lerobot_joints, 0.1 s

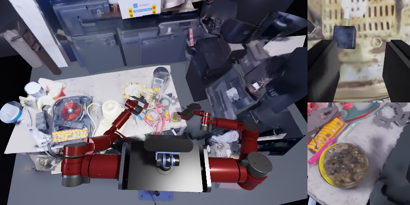R joints 157 -65 -15 89 39 -35 -133, 487 -179 153, 44 43 -79, 69 -72 0, 73. L joints -113 -112 116 -57 6 52 -4, 577 144 107, 47 -33 -82, -50 -87 6, 31. Camera -85 47 1392, 46 1 -89, 3 -100 1
{"right_j1.pos": 157.3, "right_j2.pos": -64.6, "right_j3.pos": -14.7, "right_j4.pos": 88.9, "right_j5.pos": 38.8, "right_j6.pos": -35.0, "right_j7.pos": -133.4, "right_grip.pos": 94, "left_j1.pos": -113.4, "left_j2.pos": -111.8, "left_j3.pos": 116.3, "left_j4.pos": -56.7, "left_j5.pos": 6.3, "left_j6.pos": 52.5, "left_j7.pos": -4.1, "left_grip.pos": 39}

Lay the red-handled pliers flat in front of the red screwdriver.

{"right_j1.pos": 157.3, "right_j2.pos": -64.6, "right_j3.pos": -14.7, "right_j4.pos": 88.9, "right_j5.pos": 38.8, "right_j6.pos": -35.0, "right_j7.pos": -133.4, "right_grip.pos": 92, "left_j1.pos": -111.3, "left_j2.pos": -111.3, "left_j3.pos": 117.2, "left_j4.pos": -60.9, "left_j5.pos": 6.7, "left_j6.pos": 54.6, "left_j7.pos": -4.1, "left_grip.pos": 39}
